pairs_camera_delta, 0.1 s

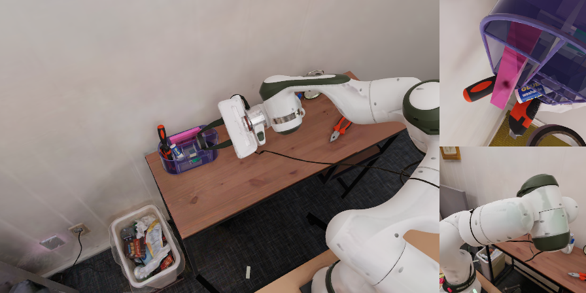R -52 -19 1038, -93 36 -1, 36 93 -4, 50. Camera 1031, 0 -53 -85

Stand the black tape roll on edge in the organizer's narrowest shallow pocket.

position x=-2 y=+1 z=+7 rotation rx=+0.1 ry=+0.3 rz=+0.5 grip=-40
